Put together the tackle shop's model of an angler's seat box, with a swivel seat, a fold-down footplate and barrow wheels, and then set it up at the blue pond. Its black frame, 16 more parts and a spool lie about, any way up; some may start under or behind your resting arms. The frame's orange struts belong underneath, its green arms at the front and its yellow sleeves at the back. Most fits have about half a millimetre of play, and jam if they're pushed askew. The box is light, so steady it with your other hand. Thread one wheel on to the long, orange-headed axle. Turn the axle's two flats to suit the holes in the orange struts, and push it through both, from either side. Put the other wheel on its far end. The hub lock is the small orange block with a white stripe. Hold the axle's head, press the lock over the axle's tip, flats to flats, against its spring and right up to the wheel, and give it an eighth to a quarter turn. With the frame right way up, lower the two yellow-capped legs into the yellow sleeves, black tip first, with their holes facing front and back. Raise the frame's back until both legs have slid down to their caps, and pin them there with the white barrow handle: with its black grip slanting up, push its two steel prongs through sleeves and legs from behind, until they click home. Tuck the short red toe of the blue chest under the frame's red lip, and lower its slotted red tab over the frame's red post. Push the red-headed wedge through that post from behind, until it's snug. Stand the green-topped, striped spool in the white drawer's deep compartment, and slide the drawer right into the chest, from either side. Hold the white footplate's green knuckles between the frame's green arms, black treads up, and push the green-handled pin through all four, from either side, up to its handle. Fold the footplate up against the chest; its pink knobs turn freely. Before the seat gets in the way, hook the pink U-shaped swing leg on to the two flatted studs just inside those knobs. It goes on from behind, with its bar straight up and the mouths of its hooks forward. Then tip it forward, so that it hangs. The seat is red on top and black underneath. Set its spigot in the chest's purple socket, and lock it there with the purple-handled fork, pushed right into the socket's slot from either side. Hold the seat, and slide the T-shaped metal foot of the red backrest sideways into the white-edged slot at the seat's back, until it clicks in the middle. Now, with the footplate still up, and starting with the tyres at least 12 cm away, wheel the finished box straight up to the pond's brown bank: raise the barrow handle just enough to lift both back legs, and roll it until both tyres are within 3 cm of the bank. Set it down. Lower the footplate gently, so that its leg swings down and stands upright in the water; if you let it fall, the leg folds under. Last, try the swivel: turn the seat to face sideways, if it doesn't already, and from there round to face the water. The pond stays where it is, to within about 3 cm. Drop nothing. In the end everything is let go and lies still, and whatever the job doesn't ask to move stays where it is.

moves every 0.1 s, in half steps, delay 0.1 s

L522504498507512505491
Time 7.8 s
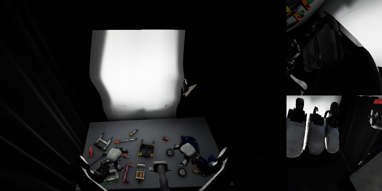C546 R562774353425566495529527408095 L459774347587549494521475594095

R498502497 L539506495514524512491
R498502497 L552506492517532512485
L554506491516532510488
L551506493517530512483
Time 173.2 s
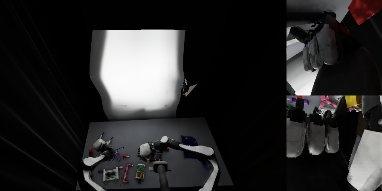C546 R505780347502583444599490488024 L412798383535570562413500549024

L500502500500500500479
L502502499500500500489
L500502500500500500492
L500502500500500500492
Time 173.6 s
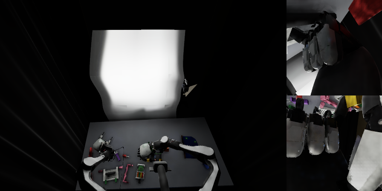C546 R505780347502583444599490488024 L412798384535570562413500549011

L500500500500500500492
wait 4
R498474514504502499500
R498448527507502499500
R496436534508502501500
R500454551514504499500 L511474501
R501474566520506497500 L522448505500498500492
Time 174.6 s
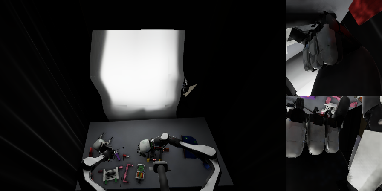C546 R504773351501584446598490485024 L412798384535570562413500549011

R501482568520508497500 L529436510
R499488572520510497500 L535452516506492501492
R498492568518510496500 L548474516504490502492
R495494568519508495500 L569490517500492500492
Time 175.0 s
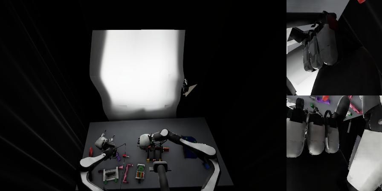C546 R505768365501591459597490480024 L418790385533570563412500547011

R496496544513506497500 L563500512
R495496545513506497500 L564500513500498497492
R496496557516506498500 L562496514501494502492
R496494569520508497500 L566490522504492502492
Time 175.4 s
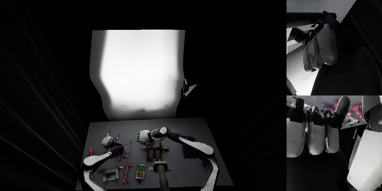C546 R505767375502595468596490475024 L431790387533571563411501545011

R496494572520508497500 L573492521503494500492
R496496572519508495500 L582496520500494500492
R495496571519508495500 L579496519500494500492
R493494569520508497500 L579494519502494499492
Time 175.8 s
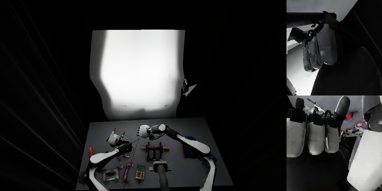C546 R505766389503598481594491468024 L444789390529571564409500541011

R494494566519508498500 L579494519502494499492
R495496565518508496500 L579494519501494502492
R495498555515506496500 L575494517501494502492
R494498541510504497500 L566496516
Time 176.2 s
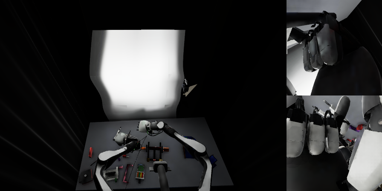C546 R505765402505600494593494463024 L458789393526571566407500537011

R494498528507504499500 L557496514502496499492
R493498521507504499500 L544496511
R497500515 L530494509
R498500507 L516502508501496502492
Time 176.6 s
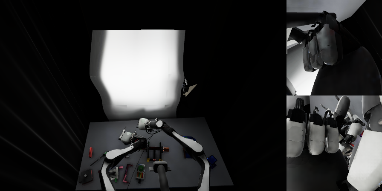C546 R504765407505600499591495460024 L469789395527570566407501536011

L508508507
L507510505
L504510505
L508510504
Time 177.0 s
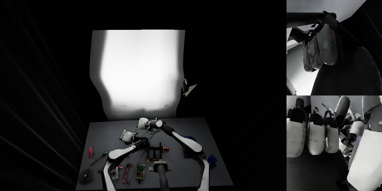C546 R504765408506600500591495460024 L470791396524571566406500534011

L507510505
L505508503
L501502504
L498498504
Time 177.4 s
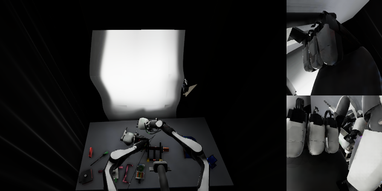C546 R504765408506600500591495460024 L472793396525571566406500535011

L498496504
L497496505
L497496505
L498496504
